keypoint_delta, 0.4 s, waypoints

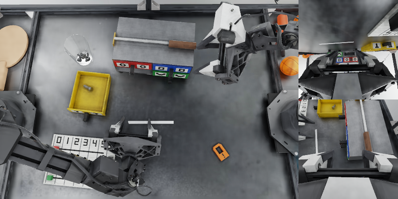R 126 519 266, -65 75 14, 17 -4 98, 64. L -45 647 124, 6 62 79, -99 -3 10, 70. Camera 688, -1 96 29, 100 1 0

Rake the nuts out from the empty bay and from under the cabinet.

R486504548504498493492506475 L506492498500502501508498499
